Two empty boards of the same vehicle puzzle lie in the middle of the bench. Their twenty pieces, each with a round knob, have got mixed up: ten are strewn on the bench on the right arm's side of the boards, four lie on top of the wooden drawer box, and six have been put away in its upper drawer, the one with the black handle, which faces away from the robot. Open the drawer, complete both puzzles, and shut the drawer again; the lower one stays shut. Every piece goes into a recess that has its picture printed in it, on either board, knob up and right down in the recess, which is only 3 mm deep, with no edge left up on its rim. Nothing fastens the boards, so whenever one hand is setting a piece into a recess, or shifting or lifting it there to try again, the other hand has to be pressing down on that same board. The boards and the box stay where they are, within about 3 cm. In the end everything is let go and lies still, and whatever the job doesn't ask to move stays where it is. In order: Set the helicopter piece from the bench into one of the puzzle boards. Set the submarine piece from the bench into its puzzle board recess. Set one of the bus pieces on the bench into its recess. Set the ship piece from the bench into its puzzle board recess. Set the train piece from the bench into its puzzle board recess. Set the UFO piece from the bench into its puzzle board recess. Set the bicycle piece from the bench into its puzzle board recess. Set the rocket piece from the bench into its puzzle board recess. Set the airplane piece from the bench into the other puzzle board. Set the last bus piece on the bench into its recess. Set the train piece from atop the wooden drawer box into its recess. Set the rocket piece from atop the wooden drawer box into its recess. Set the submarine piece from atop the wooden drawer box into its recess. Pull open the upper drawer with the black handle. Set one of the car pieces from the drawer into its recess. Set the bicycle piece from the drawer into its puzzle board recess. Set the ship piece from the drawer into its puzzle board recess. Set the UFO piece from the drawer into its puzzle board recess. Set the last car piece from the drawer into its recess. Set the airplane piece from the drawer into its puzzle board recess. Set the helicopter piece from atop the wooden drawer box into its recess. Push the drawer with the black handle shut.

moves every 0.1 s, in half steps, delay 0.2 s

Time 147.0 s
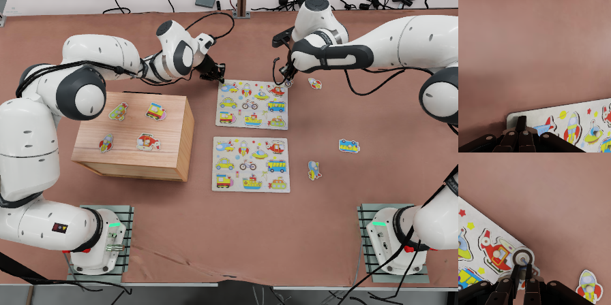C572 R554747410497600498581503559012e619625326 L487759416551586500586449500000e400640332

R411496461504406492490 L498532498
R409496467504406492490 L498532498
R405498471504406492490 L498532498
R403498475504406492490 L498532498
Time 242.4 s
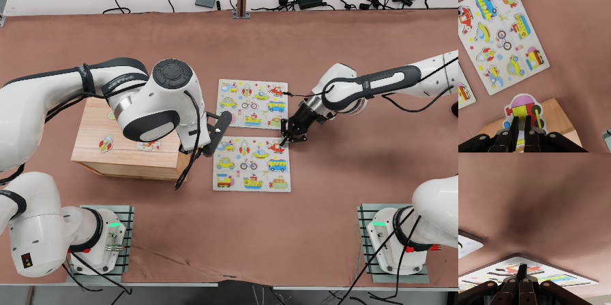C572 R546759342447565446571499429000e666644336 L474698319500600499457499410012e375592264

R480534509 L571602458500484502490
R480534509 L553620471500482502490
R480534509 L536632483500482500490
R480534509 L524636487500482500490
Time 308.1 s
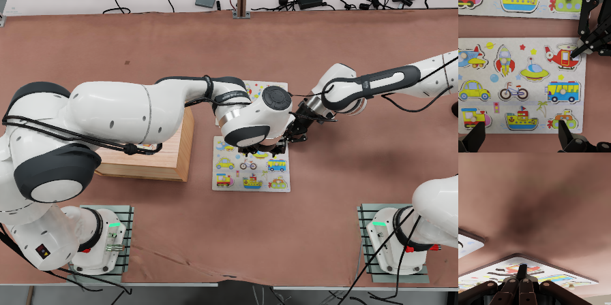C572 R546759342447565446571499429000e666644336 L518727323497600493600502492089e419608289

R484540510 L397394537490544492500
R484540510 L399396537490544490500
R484540510 L399400537490544488500
R484540510 L397410541490544488500
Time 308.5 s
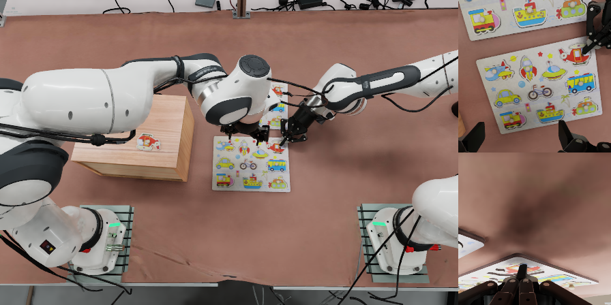C572 R546759342447565446571499429000e666644336 L505715331496599489597501474089e410603287

R484540510 L393418545490544488500
R484540510 L389434549490544488500
R484540510 L387448551490544486500
R484540510 L384464553488544486500
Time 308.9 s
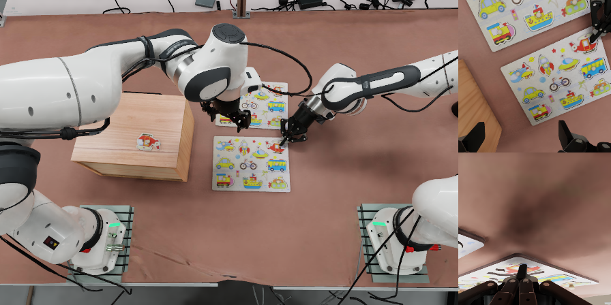C572 R546759342447565446571499429000e666644336 L491704339496599485589497455089e402598283

R484540510 L384474553488544484500
R484540510 L386478553490542484500
R484540510 L389480551491542482500
R484540510 L391480551491542482500
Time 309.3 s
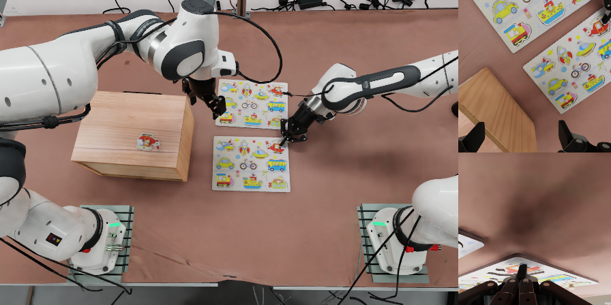C572 R546759342447565446571499429000e666644336 L474701350495598480578492438089e397597283

R484540510 L391478549491544482500
R484538510 L393478551491544482500
R484538510 L392478553491542480500
R484538510 L394476557491542480500
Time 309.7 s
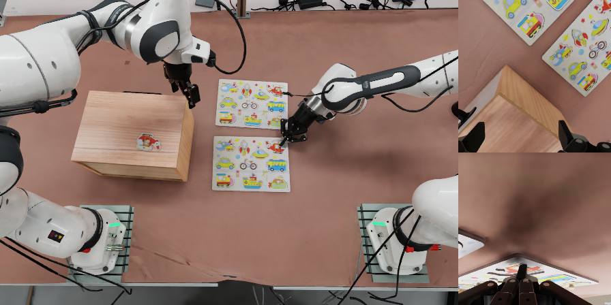C572 R546759342447565446571499429000e666644336 L454701361495597475561484423089e393596284

R484538510 L396476561493542480500
R484538510 L398476565493544480500
R484538510 L400480569493544482500
R484538510 L400486575493544482500
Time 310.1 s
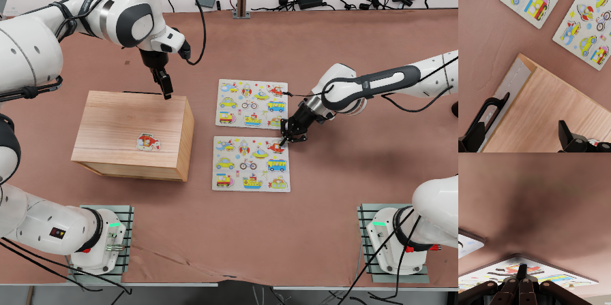C572 R546759342447565446571499429000e666644336 L436701369496596472545476414089e390597287

R484538510 L400494581491544482500
R484538510 L406518579491546482500
R484538510 L412542576491546482500
R484538510 L440564558492542484500
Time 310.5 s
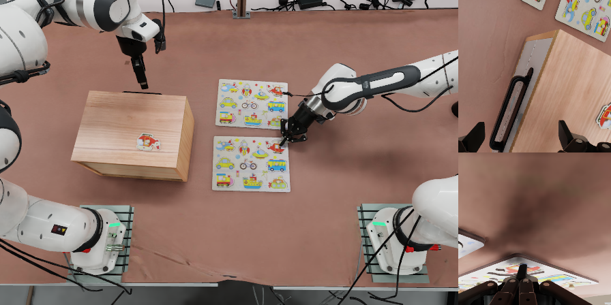C572 R546759342447565446571499429000e666644336 L420700379497595468525470408089e388598292

R484538510 L463578543492538484500
R484538510 L487576532494534484500
R484538510 L497568526498532484500
R484538510 L501550524500526486500
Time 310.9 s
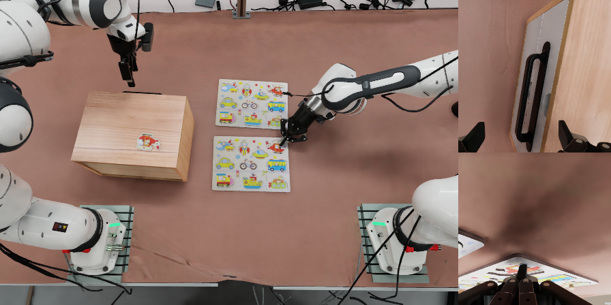C572 R546759342447565446571499429000e666644336 L411712384496593463508463407089e387603301

R484538510 L501536522502522488500
R484538510 L501522520502516490500
R484538510 L501512518504512492500
R484538510 L501506518504510492500
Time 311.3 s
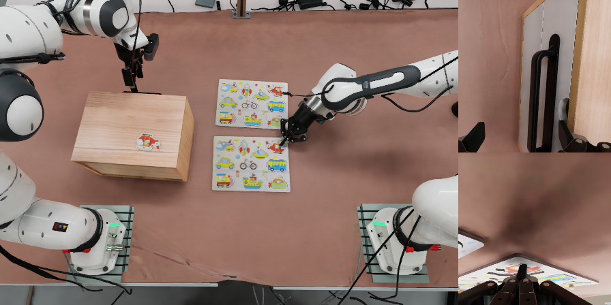C572 R546759342447565446571499429000e666644336 L411721384496592461499461408089e388606305

R484538510 L501502518506508492500
R484538510 L503498518506508492500
R484538510 L501496518506508492500
R484538510 L502494516504508492500
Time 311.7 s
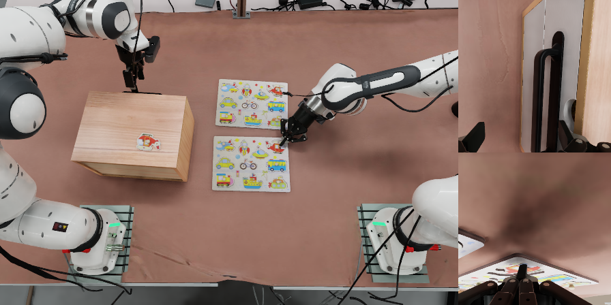C572 R546759342447565446571499429000e666644336 L411723384495592461498461408089e388606307

R484538510 L502494514504508492500
R484538510 L502494514504508492500
R484538510 L502494514504508492500
R484538510 L502494514504508492500
R484538510 L502494514504508492500
R484538510 L502494514504506494500
R484538510 L502494510504504494500
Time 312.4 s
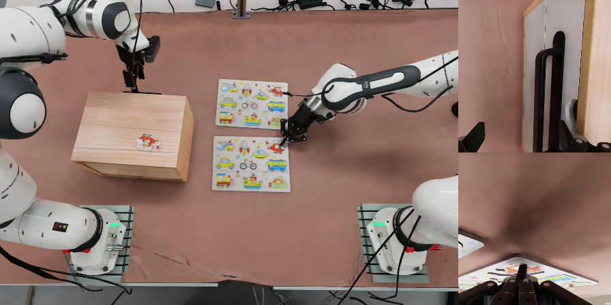C572 R546759342447565446571499429000e666644336 L411723385496592462496461408089e388606307

R484538510 L502494506
R484538510 L502494502
R484538510 L502494500
R484538510 L502494500
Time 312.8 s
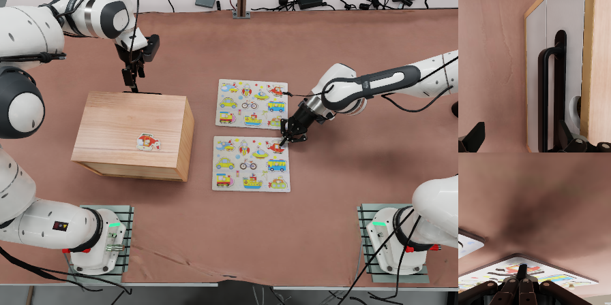C572 R546759342447565446571499429000e666644336 L411723386497593463494463407089e387606307

R484538510 L502494500
R484538510 L502494500
R484538510 L502494500
R484538510 L502494500
R484538510 L502494500
R484538510 L502494498
R484538510 L502494498
R484538510 L500496496
R484538510 L500496496
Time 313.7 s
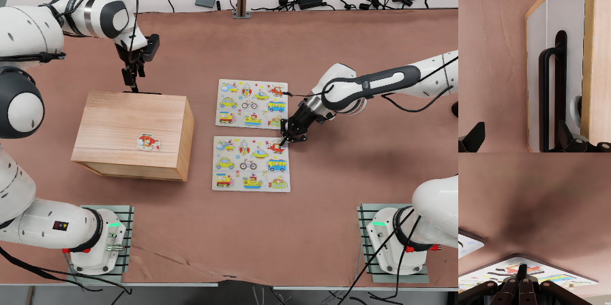C572 R546759342447565446571499429000e666644336 L412723387497593463493463407089e387606307

R484538510 L500496496
R484538510 L500496496
R484538510 L502504494
R484538510 L502512492
R484538510 L502520492
R484538510 L500526490
R484538510 L500528490
R484538510 L500528490
R484538510 L500526492
R484538510 L500524494
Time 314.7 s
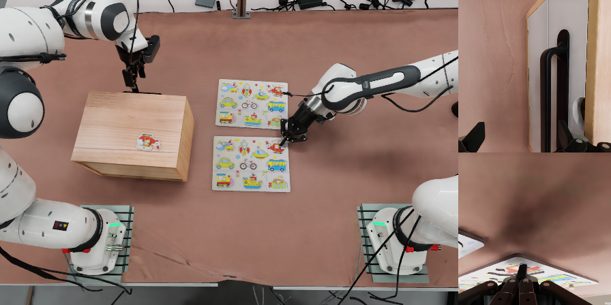C572 R546759342447565446571499429000e666644336 L412725387497593464493464407089e387606307

R484538510 L500524496
R484538510 L502526496
R484538510 L502528496
R484538510 L500530496
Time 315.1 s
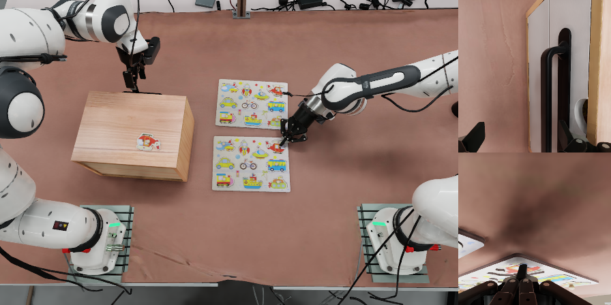C572 R546759342447565446571499429000e666644336 L411726386497593464493464407089e387607307

R484538510 L500530496
R484538510 L500530496
R484538510 L500528496
R484538510 L500528496
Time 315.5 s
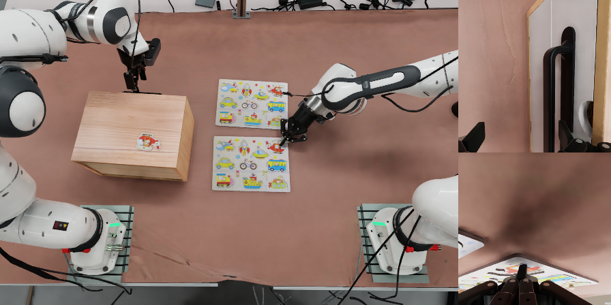C572 R546759342447565446571499429000e666644336 L412728386497593464493464407089e387607308

R484538510 L500526496
R484538510 L500524496
R484538510 L500520496
R484538510 L500518496
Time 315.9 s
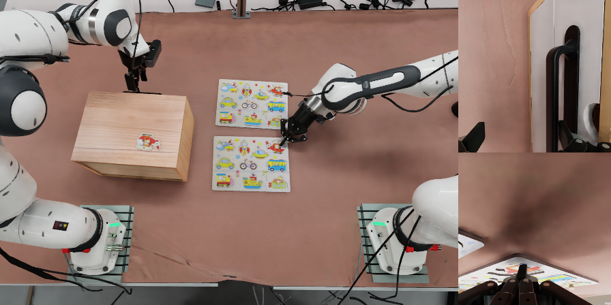C572 R546759342447565446571499429000e666644336 L412729386498593464493464407089e387608308

R484538510 L500516496
R484538510 L500516496
R484538510 L500516496
R484538510 L500512498
R484538510 L500506500
